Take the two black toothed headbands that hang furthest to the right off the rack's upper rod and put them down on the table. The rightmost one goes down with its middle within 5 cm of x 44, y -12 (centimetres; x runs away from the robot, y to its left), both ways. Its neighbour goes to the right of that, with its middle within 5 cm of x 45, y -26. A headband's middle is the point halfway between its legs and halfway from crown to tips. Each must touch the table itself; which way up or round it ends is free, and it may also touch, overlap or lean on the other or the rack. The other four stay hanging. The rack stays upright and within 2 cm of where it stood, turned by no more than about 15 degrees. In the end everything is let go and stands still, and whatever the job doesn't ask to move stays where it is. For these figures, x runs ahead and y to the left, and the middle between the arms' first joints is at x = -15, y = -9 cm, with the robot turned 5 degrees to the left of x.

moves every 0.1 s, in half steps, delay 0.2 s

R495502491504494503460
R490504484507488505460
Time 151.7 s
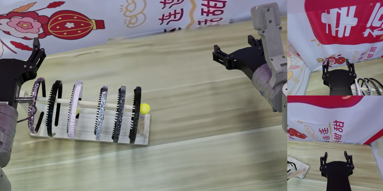C569 R543708359475559577595501530071e584698236 L437670342500524597600499500071e441699213

R483514465511476508469
R473518452516468513487
R475526438518462513500
R470530431520458513500
R472534429520458513500
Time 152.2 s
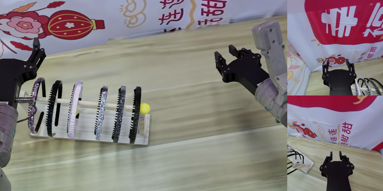C569 R536708351450543575585506553028e594696228 L437670342500524597600499500071e441699213

R468536427520456515500
R467534424520456515500
R464534426520456515500
R460532425520456517500
R459530425522458517500
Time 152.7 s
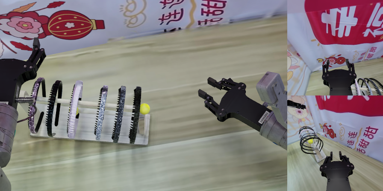C569 R525713332418518554555501584028e604693220 L437670342500524597600499500071e441699213

R455526423522458517500
R451524420522458517500
R457520433518466515500
R462516444514474512500
R471510461511482508500
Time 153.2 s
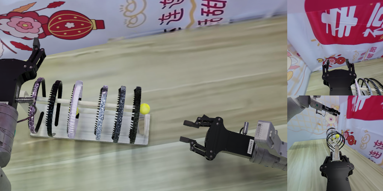C569 R514719310402496520520488597028e601694225 L437670342500524597600499500071e441699213

R479508475507486505500e504494527
R490502488504492503500e513492522
R500504498
hold
hold
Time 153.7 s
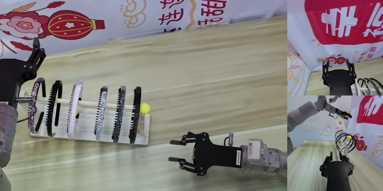C569 R510721304401491509510483598028e598695229 L437670342500524597600499500071e441699213

hold
R483500506
R464500509
R438498511500502502500
R423496515
R425494513e466508527
R433492512e472504526
